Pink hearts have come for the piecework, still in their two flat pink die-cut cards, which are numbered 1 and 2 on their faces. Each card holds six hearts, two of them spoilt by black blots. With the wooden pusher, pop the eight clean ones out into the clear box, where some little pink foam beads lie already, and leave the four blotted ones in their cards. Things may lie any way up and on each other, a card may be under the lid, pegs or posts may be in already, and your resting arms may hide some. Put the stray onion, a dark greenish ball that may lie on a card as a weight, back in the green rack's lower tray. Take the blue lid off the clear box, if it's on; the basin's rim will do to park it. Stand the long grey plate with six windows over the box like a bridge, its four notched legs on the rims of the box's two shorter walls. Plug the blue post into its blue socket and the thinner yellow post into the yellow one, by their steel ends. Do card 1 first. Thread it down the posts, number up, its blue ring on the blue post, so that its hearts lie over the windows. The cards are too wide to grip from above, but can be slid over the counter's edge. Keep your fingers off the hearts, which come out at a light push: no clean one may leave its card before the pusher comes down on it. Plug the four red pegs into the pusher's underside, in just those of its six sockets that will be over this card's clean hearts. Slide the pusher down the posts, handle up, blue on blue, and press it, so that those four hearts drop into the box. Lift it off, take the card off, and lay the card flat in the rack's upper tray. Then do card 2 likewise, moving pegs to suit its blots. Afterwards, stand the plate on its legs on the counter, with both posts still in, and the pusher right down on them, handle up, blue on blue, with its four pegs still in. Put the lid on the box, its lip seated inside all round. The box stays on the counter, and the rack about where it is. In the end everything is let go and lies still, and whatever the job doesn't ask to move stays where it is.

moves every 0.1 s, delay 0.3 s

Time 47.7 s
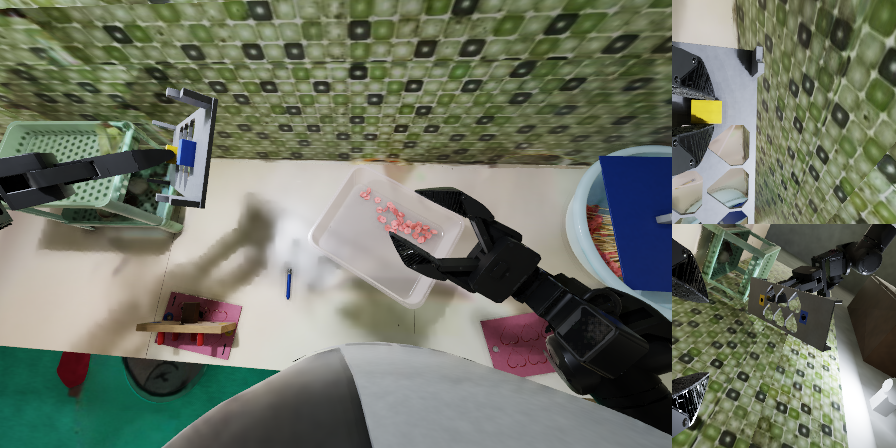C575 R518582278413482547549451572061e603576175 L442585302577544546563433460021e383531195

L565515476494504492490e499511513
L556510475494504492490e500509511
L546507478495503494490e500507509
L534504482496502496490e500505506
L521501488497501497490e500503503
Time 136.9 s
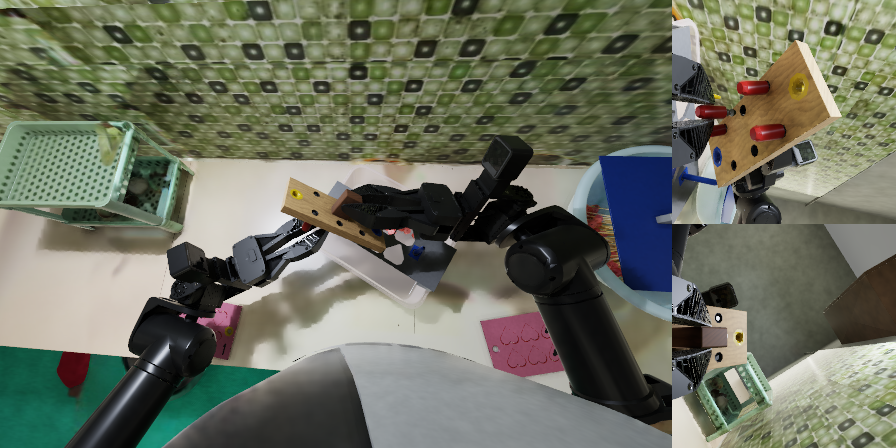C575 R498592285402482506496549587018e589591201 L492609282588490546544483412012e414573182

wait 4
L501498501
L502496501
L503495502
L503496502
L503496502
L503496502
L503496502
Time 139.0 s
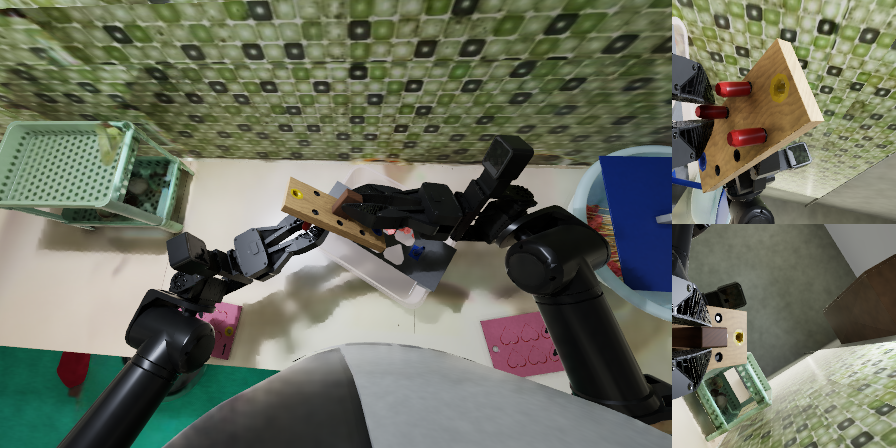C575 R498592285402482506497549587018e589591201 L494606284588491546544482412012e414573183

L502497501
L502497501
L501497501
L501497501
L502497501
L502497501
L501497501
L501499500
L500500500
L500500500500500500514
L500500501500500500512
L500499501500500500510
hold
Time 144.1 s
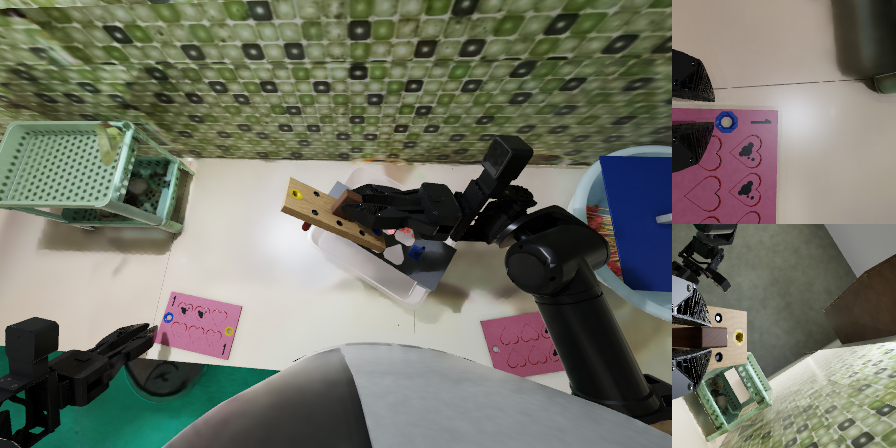C575 R498592285402482506497549587018e589591201 L391644233508591542598500481017e434544149

L501502501
L501504502
L501505503e486490501
L501506503e481486502
L502506500
L502506501
L502505503
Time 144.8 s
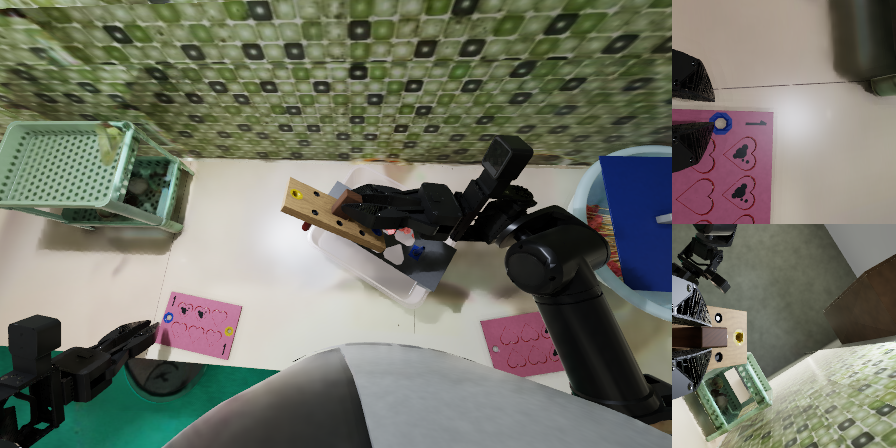C575 R498592285402482506497549587018e589591201 L391646234508590542598500482017e432543150

L502505503e485490503
L501505503e482487504
L501506499
L502506501
L502506503
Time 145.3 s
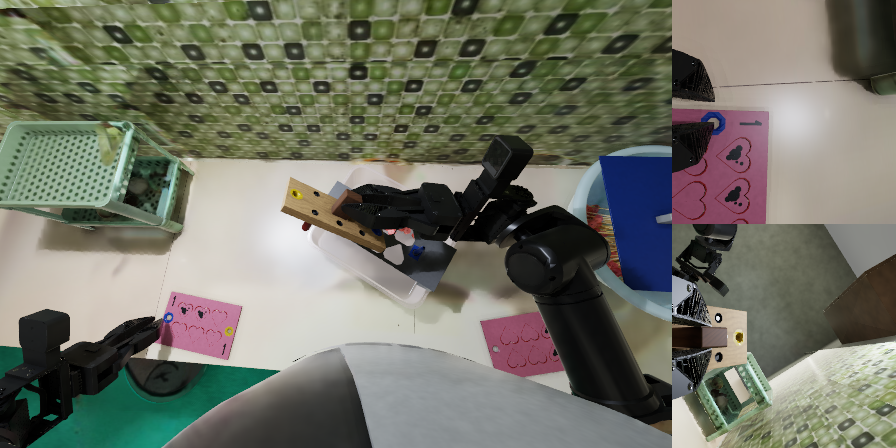C575 R498592285402482506497549587018e589591201 L391648236508590542598500482017e426540151

L502505504e488495504
L501505503e487492504
L501504499
L501504498
L501503499
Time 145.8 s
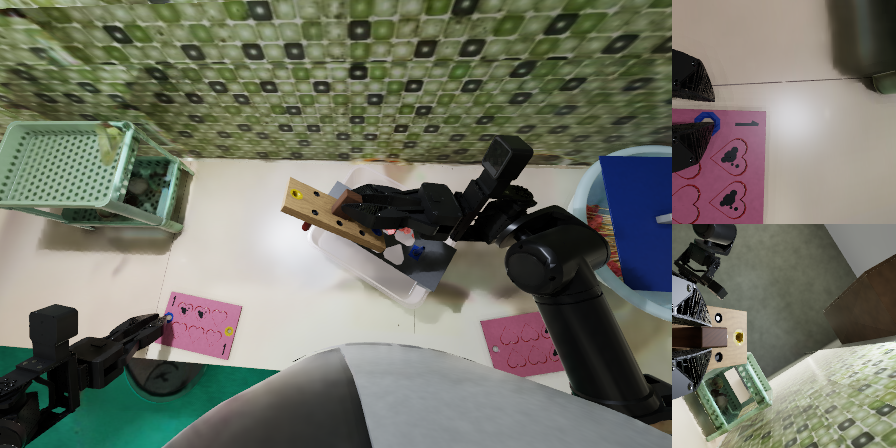C575 R498592285402482506497549587018e589591201 L392650238508590542598500481017e422539152

L501503499
L501503500e492494503
L500503500e491493503
L501503497
L501502498
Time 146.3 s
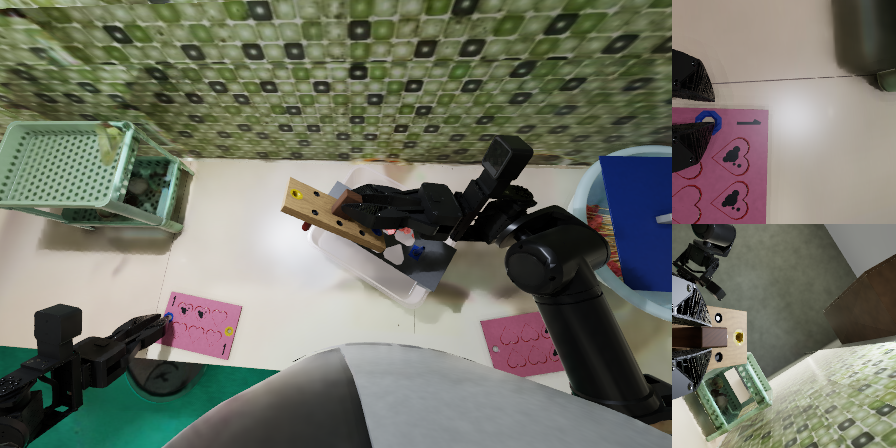C575 R498592285402482506497549587018e589591201 L392651238508590542598500482017e420538153

L501501499
L501501498
L501501498
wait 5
L501500499
L501500499499500500483
L501500499499500500483
L499500500500500501489
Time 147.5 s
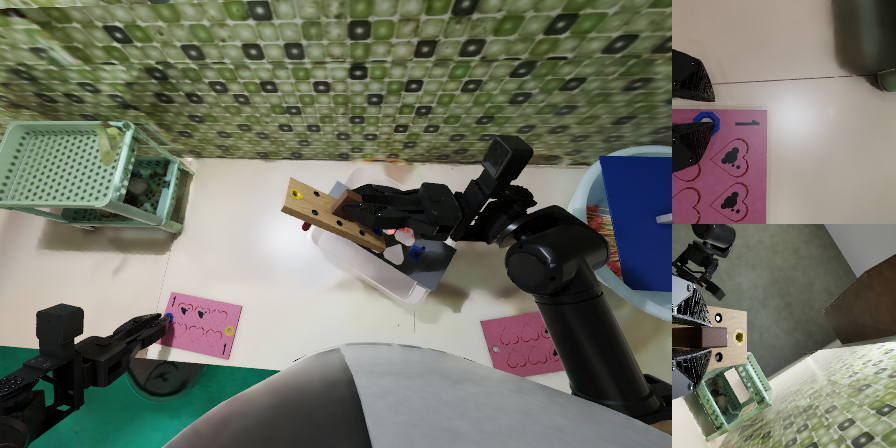C575 R498592285402482506497549587018e589591201 L392651237508590542598500481017e419537154

L499500500500500501490
L499500500500500500490
hold
hold
hold
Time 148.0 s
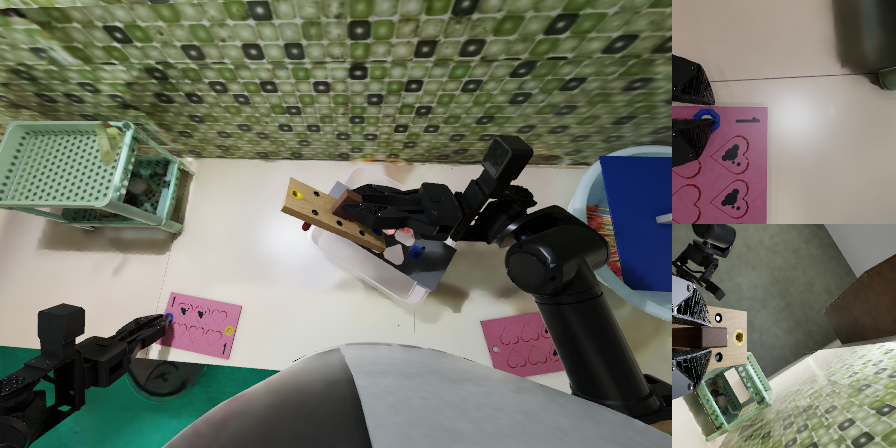C575 R498592285402482506497549587018e589591201 L392651237508591541598500481011e418536154

hold
L499498500
L499496500
L500495505500506501490
L502496511501512501490
L504497515501517500491
L504499513500519500491
L505500513500520501491
L507501513500519501491
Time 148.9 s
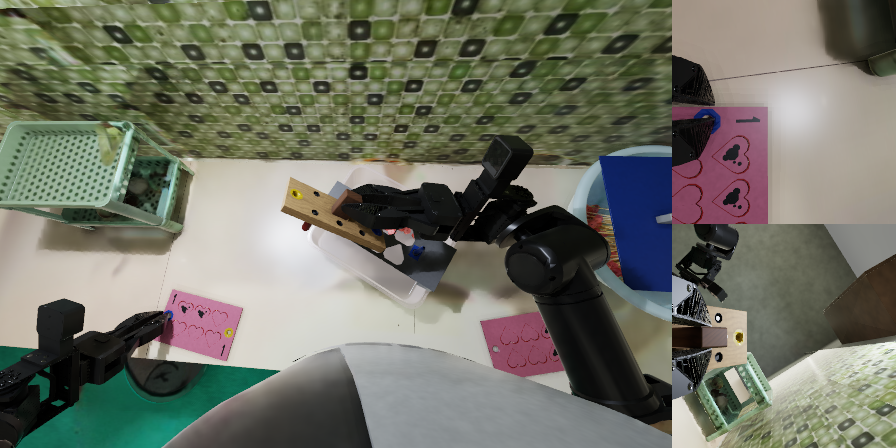C575 R498592285402482506497549587018e589591201 L393650240514591540595499467010e414535156

L508500513500519500491
L509500512500520500492
L509500511500520500492
L511500511500520500492
L511500510500520500492
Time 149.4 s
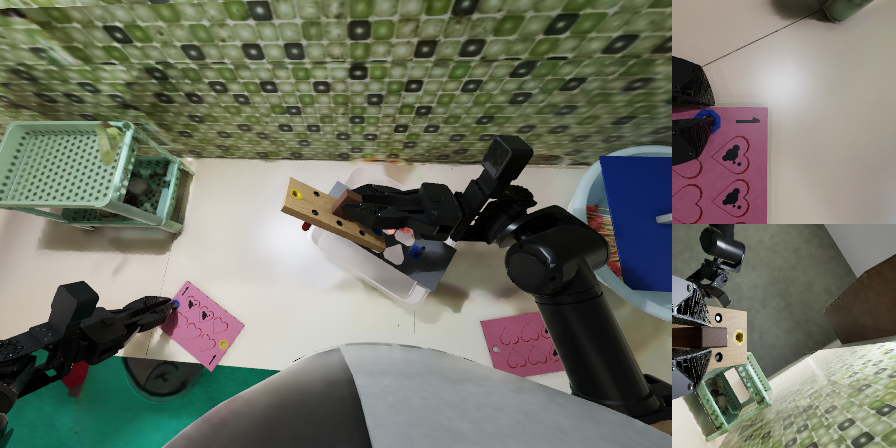C575 R498592285402482506497549587018e589591201 L397650247527591533577500437009e403533165

L512500509500520500492
L512500508500519501492
L513500508500520500492
L515500506500520500492
L514500506500520500492
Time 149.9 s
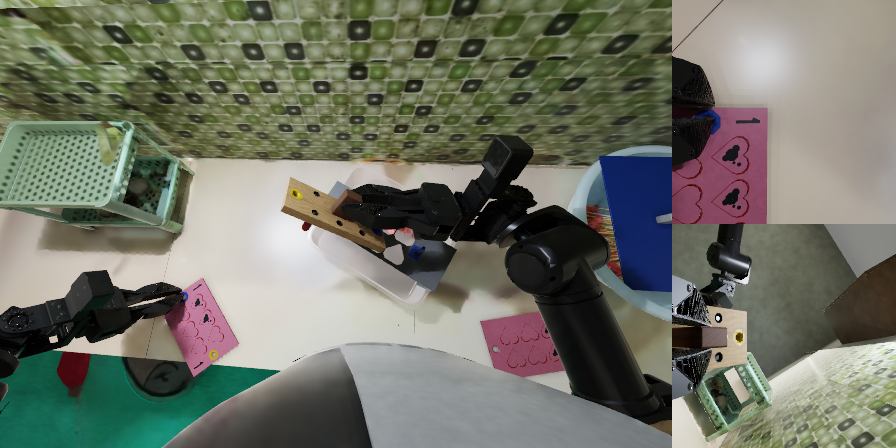C575 R498592285402482506497549587018e589591201 L402650251536591521550500414009e394533175

L516500505500520500492
L515500504501520500493
L516499503501520499493
L515500502500519500493
L516500501500520500493
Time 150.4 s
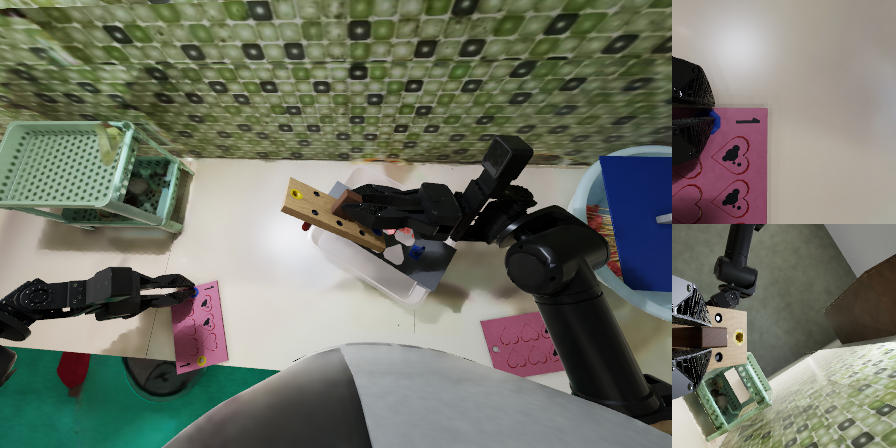C575 R498592285402482506497549587018e589591201 L410650254541591507516500401008e387532186

L517499499500520500493
L516499498500520500493
L517499497500520499493
L517499496500520499493
L515500495500520500493
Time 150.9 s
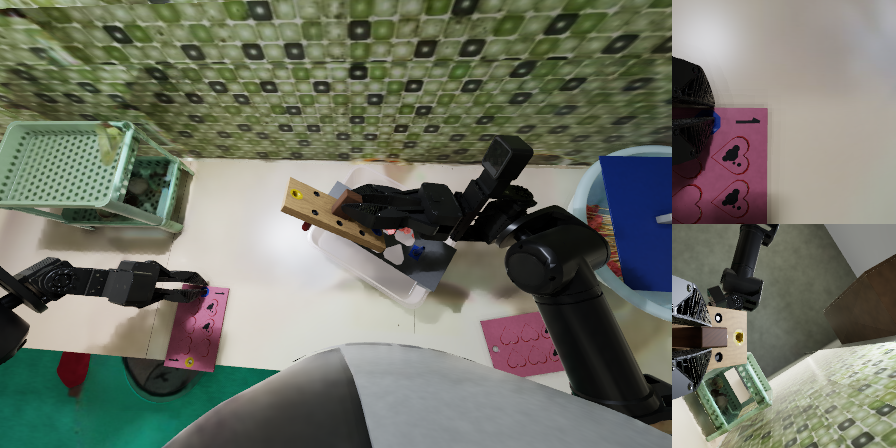C575 R498592285402482506497549587018e589591201 L417650253541591492482500402008e382531198

L514500495500519500493
L513499495500516499493
L511499495500513499493
L507499497500507499493
L507498498500506499493
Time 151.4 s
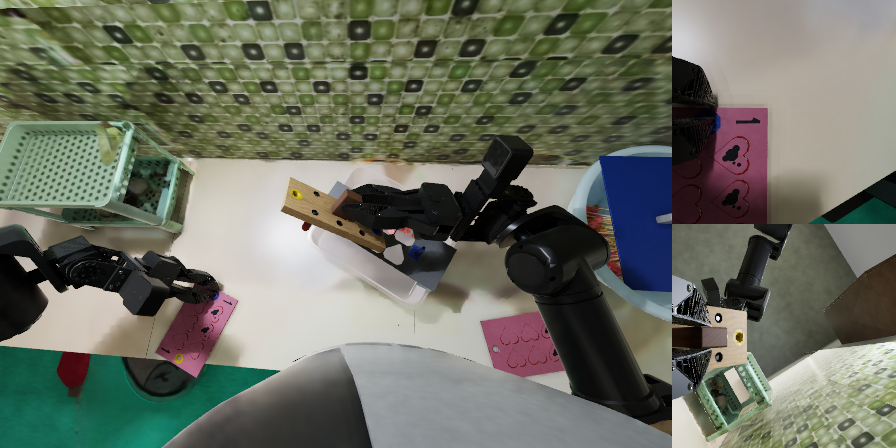C575 R498592285402482506497549587018e589591201 L423650251536591479451500413008e380531208

L506499497500507500493
L507499497500508500493
L508499496500507499493
L507499496500508499493
L506499497501507499493
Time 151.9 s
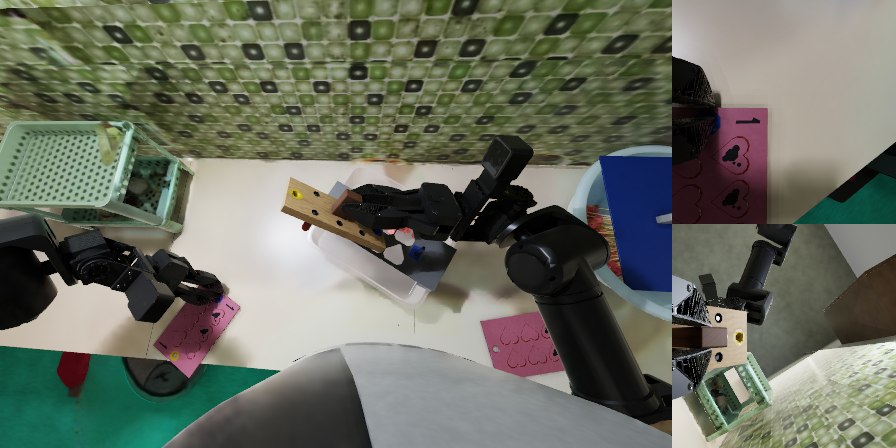C575 R498592285402482506497549587018e589591201 L425650249533591474440499420008e379530213

L505499499501503499493
L504499499
L503499499
L503499499
L503499500
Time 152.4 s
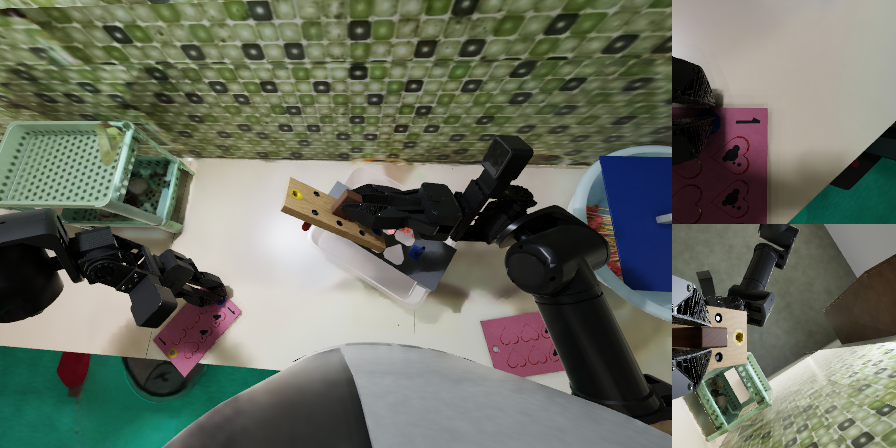C575 R498592285402482506497549587018e589591201 L427650248532591472434500424008e379530215

L503499500
L503499499
L503499499
L503499500
L503499500
L503499500
L503499500
L503499500
L503499500
L502499500
hold
hold
L501500500500500500514
L501500500500500500505
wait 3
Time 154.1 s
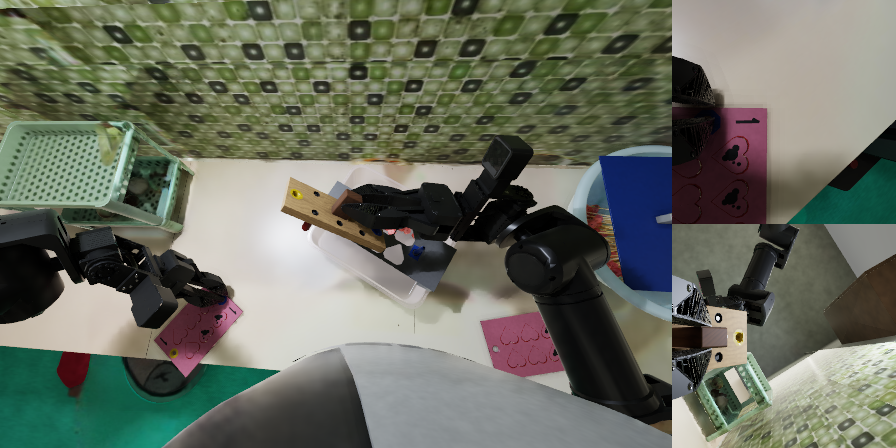C575 R498592285402482506497549587018e589591201 L427650248532591473434500425014e379530214

hold
L500486499
L500473499
L501481503
L500494504
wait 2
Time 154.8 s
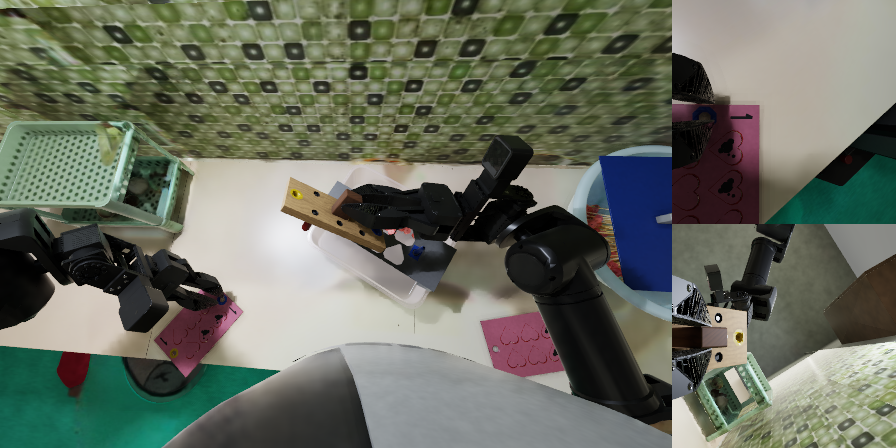C575 R498592285402482506497549587018e589591201 L428644248532591472434500425013e380530209

hold
Le500500500
L499500497498498500500e500500499
L500500493496494498500e501501496
L500500490494491498500e501502492
L500500487492488497500e502503489
L502500485491485496500e503503487
L502500483490483495500e503504485
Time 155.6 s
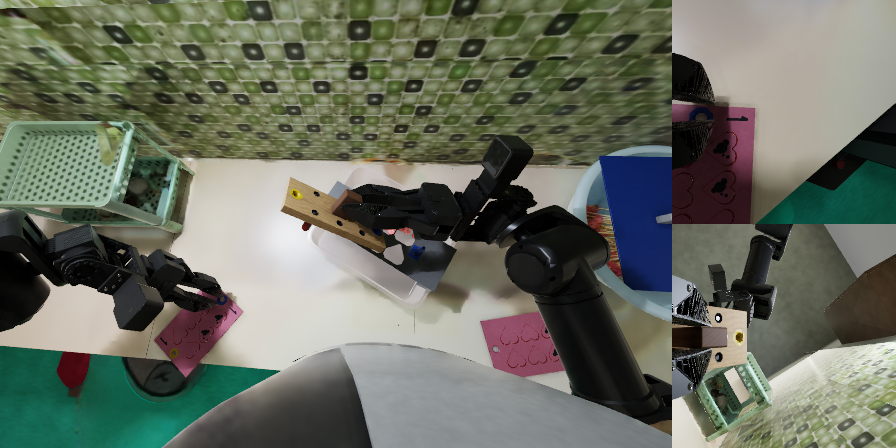C575 R498592285402482506497549587018e589591201 L428643246536588470440498420013e380531206

L504499481488481494500e504504483
L505499481487478493500e505505481
L507498481486477492500e507506479
L508496482485475491500e508507478
L510495484484474489500e509507477
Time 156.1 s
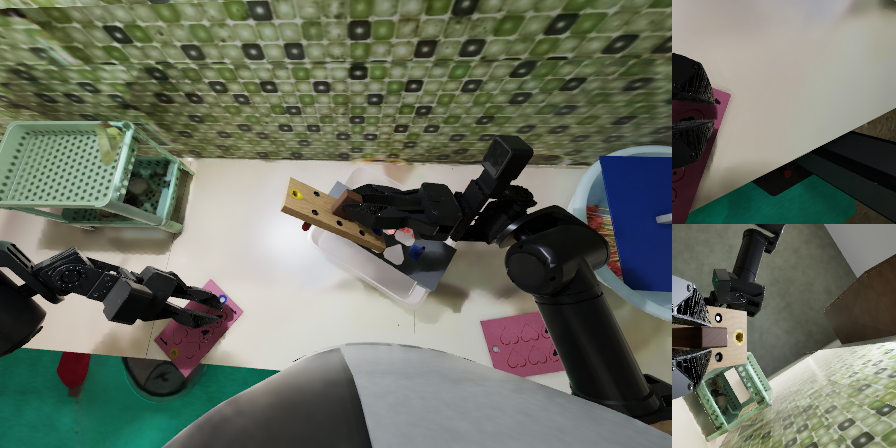C575 R498592285402482506497549587018e589591201 L431642238553578469464487408013e382532200

L510494485484473488500e510508477
L510494488484471487500e512509476
L509493490484470485500e513509476
L508493493484470484500e515511476
L506493495485470483500e517511476
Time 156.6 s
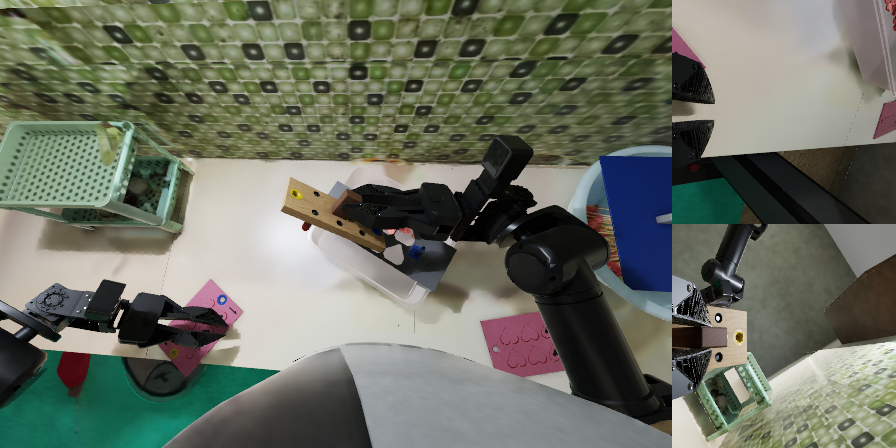C575 R498592285402482506497549587018e589591201 L437637231583554485508461408013e387536188

L503493498486469482500e518511477
L500495499486469481500e519512477
L497496499488469481500e521512478
L493497500489468481500e522512479
L489499498490468480500e523511480
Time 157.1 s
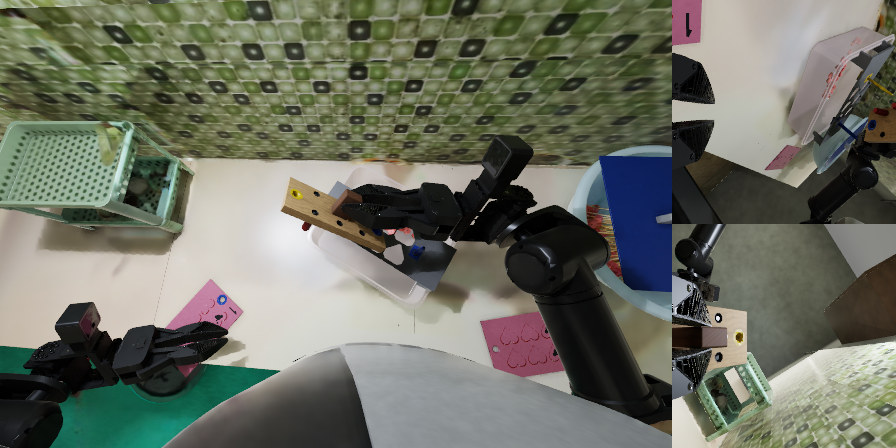C575 R498592285402482506497549587018e589591201 L440632230594524526535432436013e396541176

L486501496491469480500e523512482
L484504493492469481500e524511483
L482505490494469482500e525511484
L482507486495470483500e525511485
L481509483495472485500e524510487
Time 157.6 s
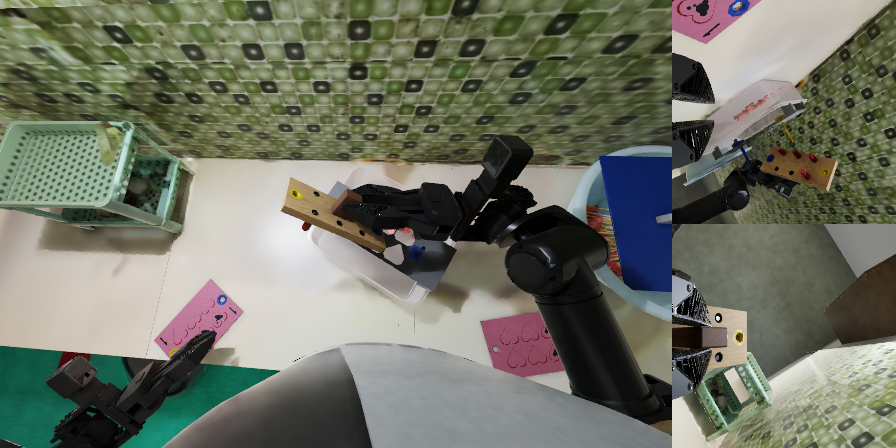C575 R498592285402482506497549587018e589591201 L432630231568501573534411470013e407547166

L482511479496473486500e524509488
L483512477497473487500e524509490
L486513475497475488500e523509491
L488512473497477489500e521507492
L490511472498479491500e520506494
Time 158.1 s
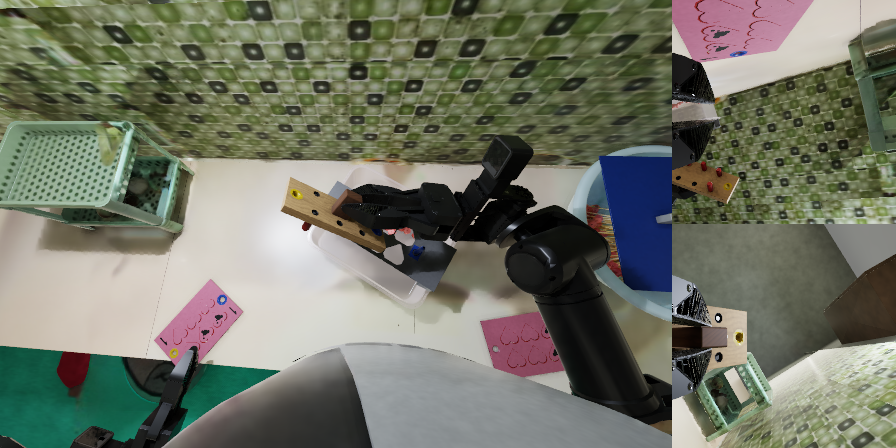C575 R498592285402482506497549587018e589591201 L421634222520494598519402490013e419552160

L493511473498481492500e518506495
L495511475498483494500e517506496
L497509477498485495500e515505497
L498508480499488495500e512504498
L500506483499491496500e510504499
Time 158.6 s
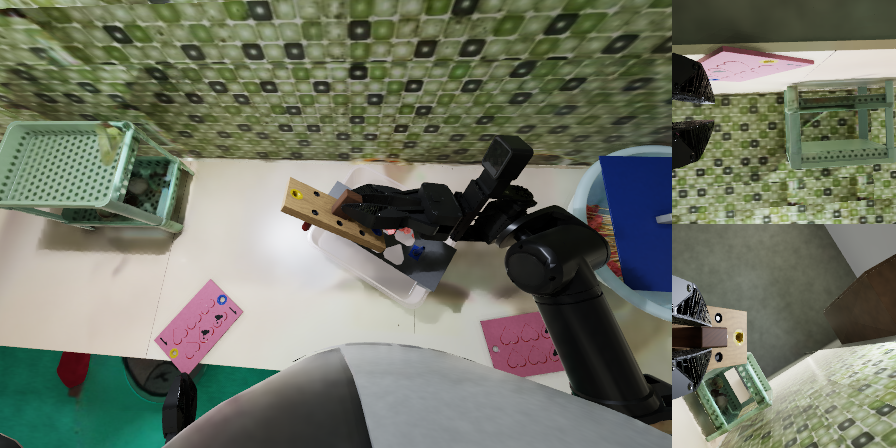C575 R498592285402482506497549587018e589591201 L415639208481497598506400498013e429555156

L500505488499493498500e507502499
L501502493500496499500e504502499
L501501498e502501500
hold
hold
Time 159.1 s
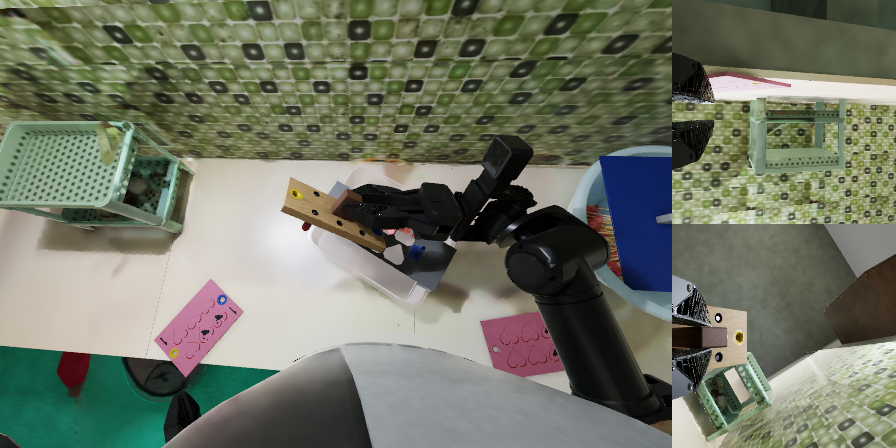C575 R498592285402482506497549587018e589591201 L414641201466500594500400500013e433557156

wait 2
L500504500e502504502
L499511500e506513506
L498518501500501501500e510522511
L499522501e513527515
L499522500500499500500e512526516
L500515500e509518512
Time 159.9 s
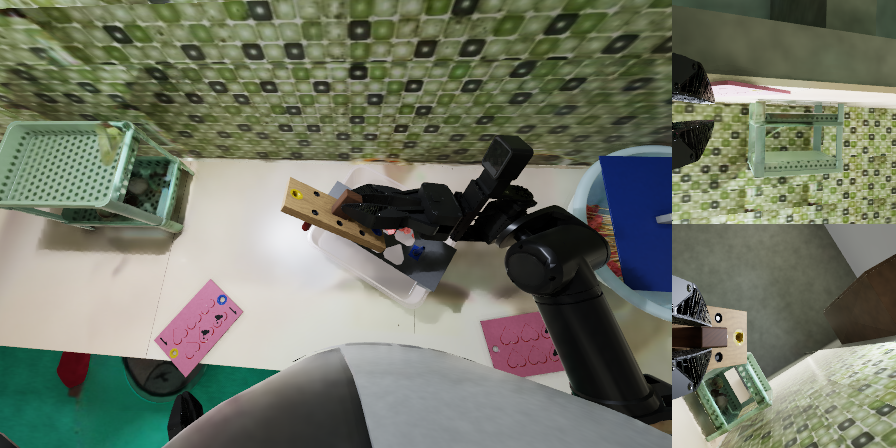C575 R498592285402482506497549587018e589591201 L414645201467500594500400500013e436561158

L500507501e504507505
hold
hold
hold
hold
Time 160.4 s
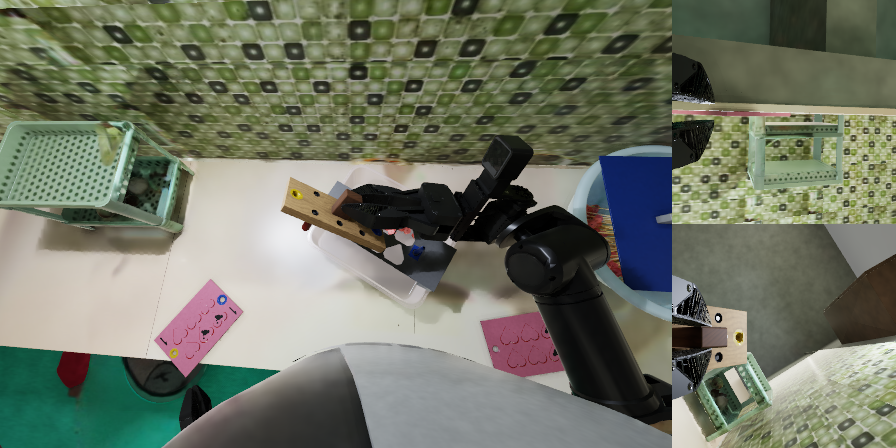C575 R498592285402482506497549587018e589591201 L414652201466500594500400500013e439569162

L497499507500500500509
L495499513500500500509
L494498515500500500507
L495498512
L496498509
L496499507
L496499505
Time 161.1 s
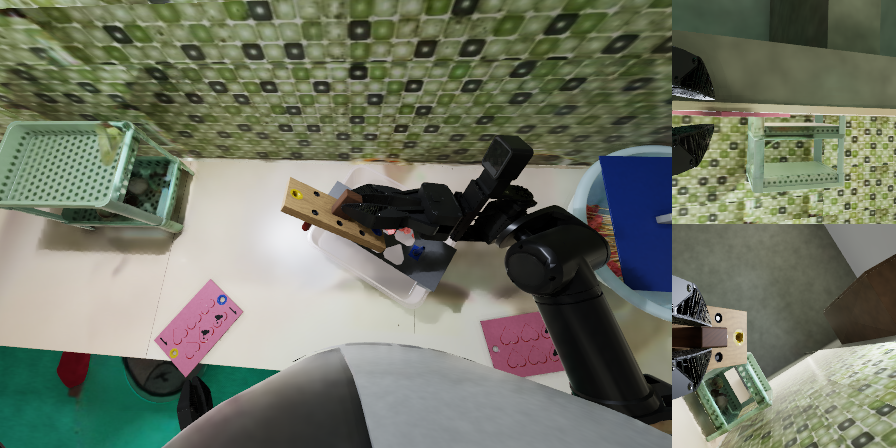C575 R498592285402482506497549587018e589591201 L412651206466500594500400500021e438567161

L497500505
L497500505e492499502
L497499505e491499502
L501500506
L501500502500500500479
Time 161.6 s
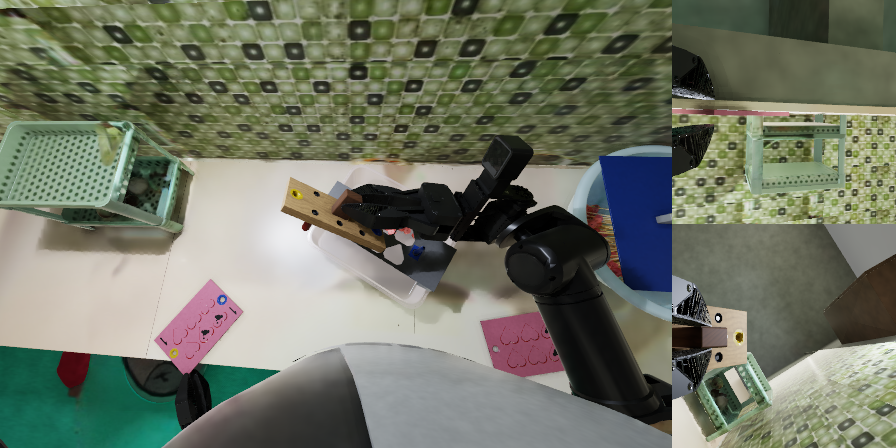C575 R498592285402482506497549587018e589591201 L410651209465500594500400500021e437566161

L500500500500500500479
L500500500500500500486
hold
hold
hold
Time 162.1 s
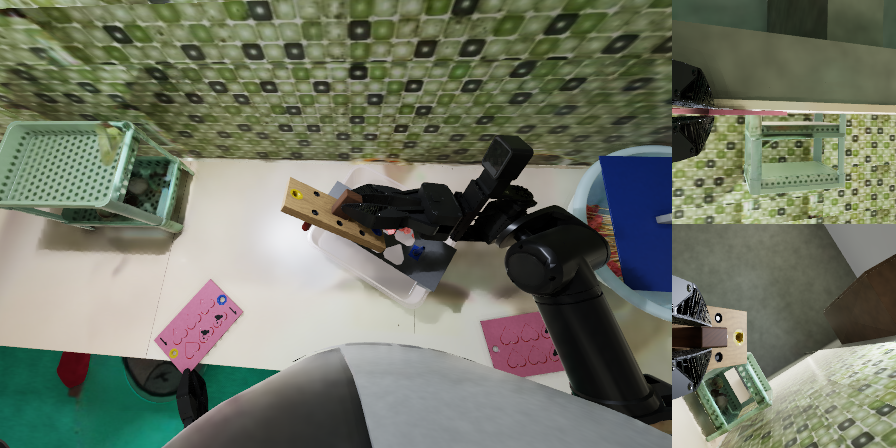C575 R498592285402482506497549587018e589591201 L410651210466500594500400500005e435566161

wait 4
R504499502500501499490e501500499
R515499506503504497490e501499494
R532498511507508493490e502497487
R547498513509511490490e503495480
R560499513511513486490e504493476
R570502510511515482490e505491472
R576502506510515479490e505488469
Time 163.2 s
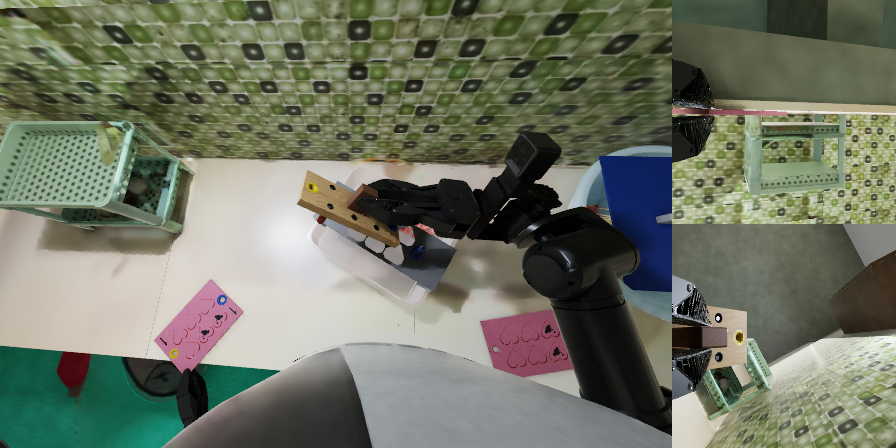C575 R510592289401491514509542590018e590590196 L410651210466500594500400500005e435566161

R578503500509515477490e505486469
R576502494507514475490e505485469
R570501489505512476490e504485471
R559499488503510478490e503486476
R545499489502507483490e502489482
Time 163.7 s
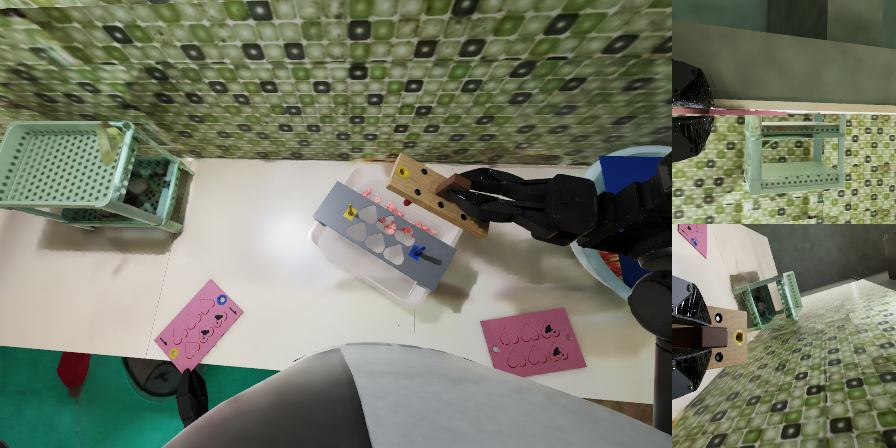C575 R547594291411523539543515589018e592585183 L410651210466500594500400500005e435566161

R526498492501504490490e501493489
R511500497500502496490e500497495
R502500499
hold
hold
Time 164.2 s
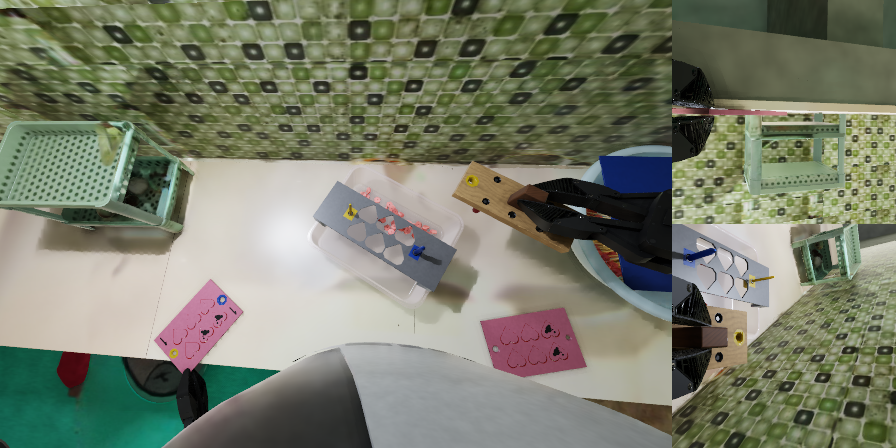C575 R566593287424542549554500584018e593580174 L410651210466500594500400500005e435564160

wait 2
L501478502
L503456503
L512454512500506500496
L522462524500511500496
L522471530501511500496
L521478526500510500496e479480501
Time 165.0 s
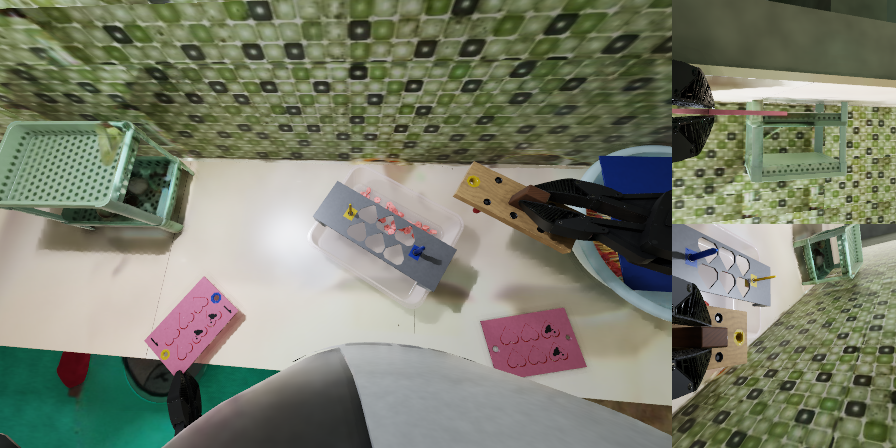C575 R566593287424542549554500584018e593580174 L413639213469500595500400501005e432554155

L520482524500510500496e478484503
L515490515500507499496
L514489515500506499496
L518486520499508500496
L521482524500510500496
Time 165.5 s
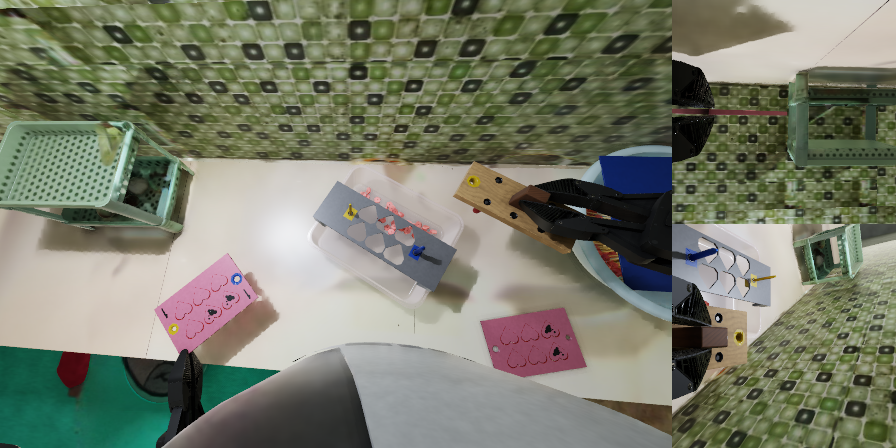C575 R566593287424542549554500584018e593580174 L423628226485499599500400499005e424543153

L513488515500506500496
L512488515500506500496
L517486520500509500496
L520482526500510500496
L512488516500506501496
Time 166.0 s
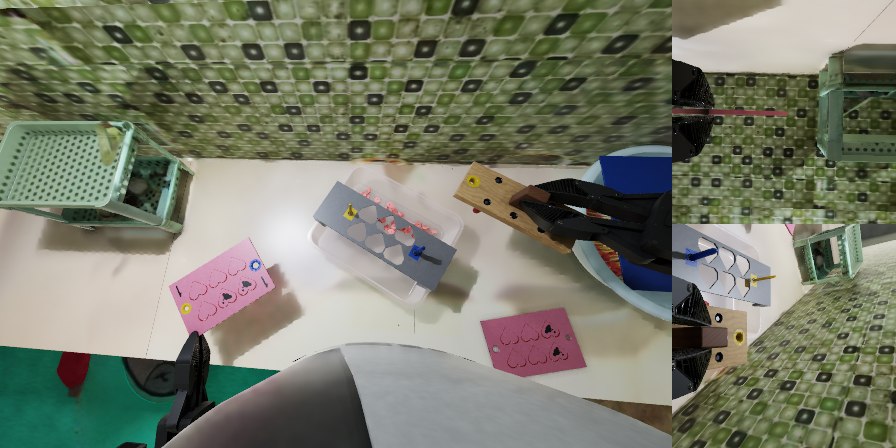C575 R566593287424542549554500584018e593580174 L431622235498500600500400500005e419538154

L513487515501506500496
L518486520500509500496
L521481526500510500496
L512488516500506501496
L514489515501507500496
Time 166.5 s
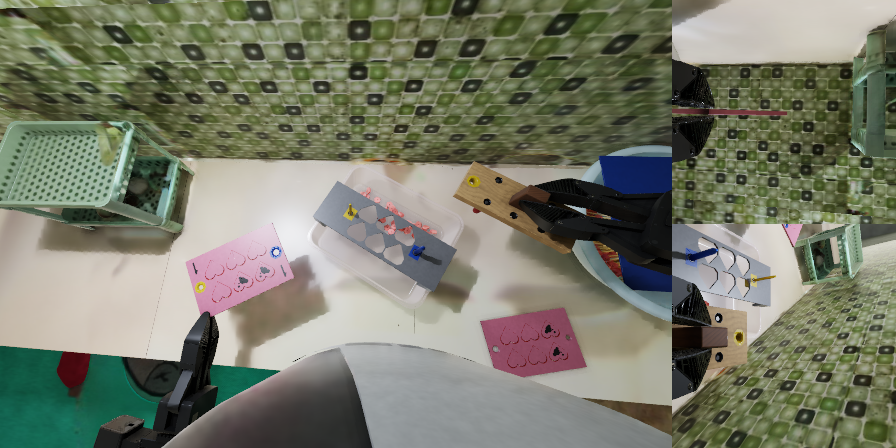C575 R566593287424542549554500584018e593580174 L440615245513500599500400500005e413534157

L520489519500509500496
L522485523501510500496
L523487522500511500496
L526489522500512501496
L523490518501510501496
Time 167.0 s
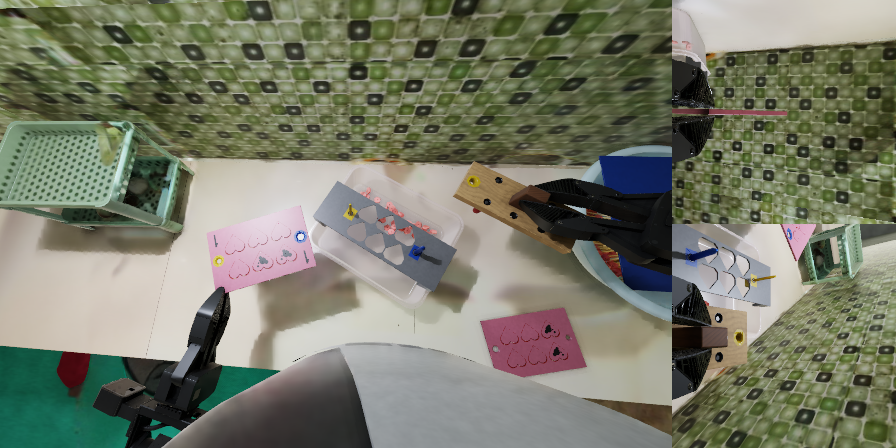C575 R566593287424542549554500584018e593580174 L449609256527500596500400500005e406533162

L524492518501512500496
L528494519500515500496
L522494517501512500496
L524497515501513500496
L530501515500515500496
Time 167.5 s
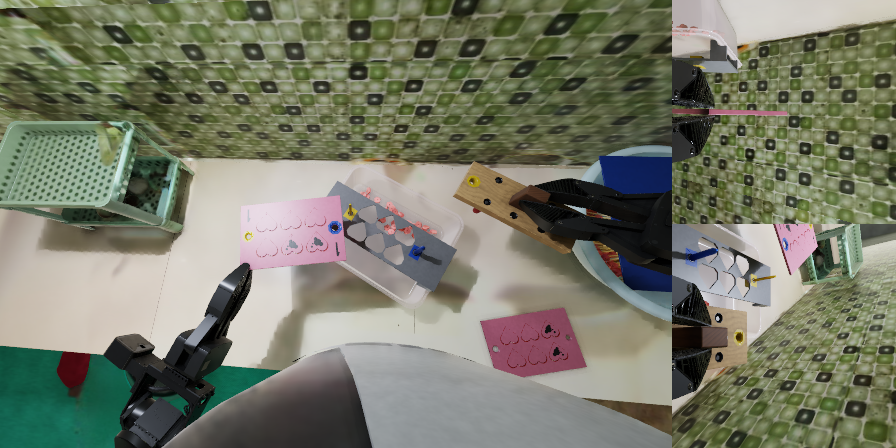C575 R566593287424542549554500584018e593580174 L462605265547501588500400501005e398534170

L522499513501512500496
L523500512501512500496
L529504513501515501496
L523502511501512501496
L522503511500511501496
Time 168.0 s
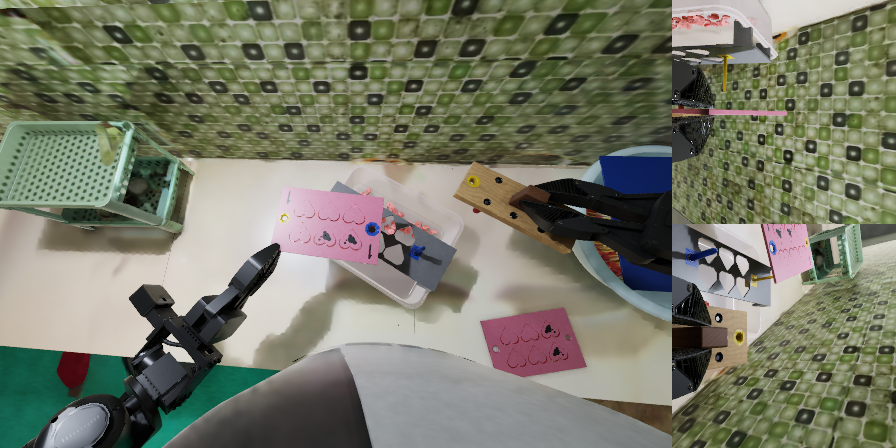C575 R566593287424542549554500584018e593580174 L474605271566500575500400501005e391540182

L524505510500512500496
L522503511501511500496
L512503507500506501496
L510502506500505500496
L512503505500506500496
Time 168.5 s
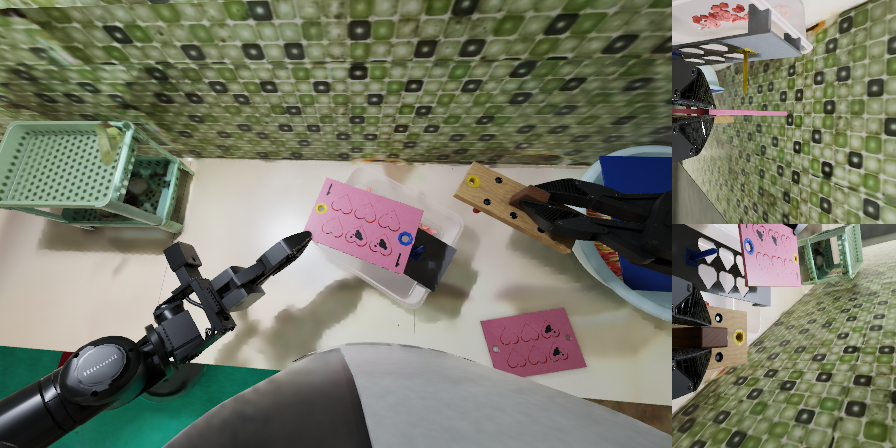C575 R566593287424542549554500584018e593580174 L487606277581500559500400500005e388547194

L511502506501506501496
L509502505500505501496
L507502504500504500496
L505502504
L504502504500502500496
